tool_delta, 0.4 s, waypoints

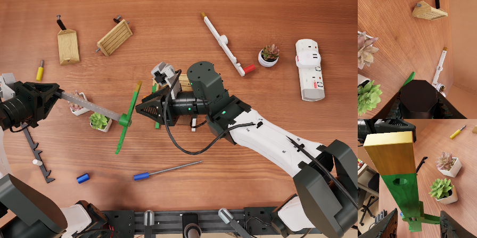R -94 689 249, -94 33 7, 27 62 74, 37. L -323 702 292, 48 58 65, 30 -81 50, 24. Camera 880, -1 95 30, 100 1 0

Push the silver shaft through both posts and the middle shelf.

R478480441499498497499 L501504505509498499476
